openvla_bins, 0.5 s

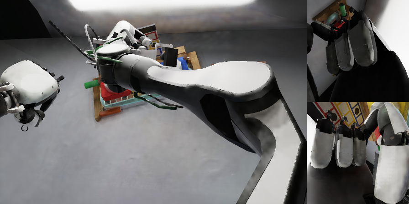R -19 -72 877, 14 65 75, 35 68 -65, 0, tips 40 86 64, 41 61 70, 22 76 5, 36 77 -8, 48 76 -26. L -244 23 820, 41 58 71, 38 -81 44, 0, tips 36 -79 60, 36 -52 62, 23 -70 6, 37 -68 -8, 51 -65 -21. Camera 719, -22 -59 -77

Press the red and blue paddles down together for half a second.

159 120 125 118 107 150 0 128 128 128 128 128 128 128 128 128 128 128 128 128 128 128 164 104 145 115 126 87 0 128 128 128 128 128 128 128 128 128 128 128 128 128 128 128
